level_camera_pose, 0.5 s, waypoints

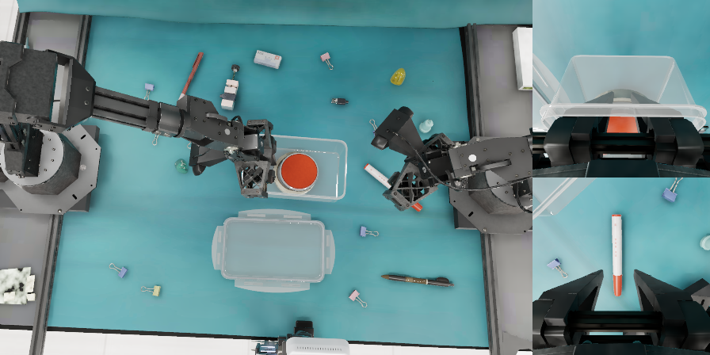R 264 884 221, -15 98 13, 66 0 75, 37. L 5 942 251, 32 95 -2, 8 -1 100, 21. Camera 969, 0 97 24, 100 0 0
R566721305485598513566500575037 L501736313532595498508499600021

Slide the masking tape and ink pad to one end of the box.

R566721305485598513566500575036 L500725312531595498509499600021
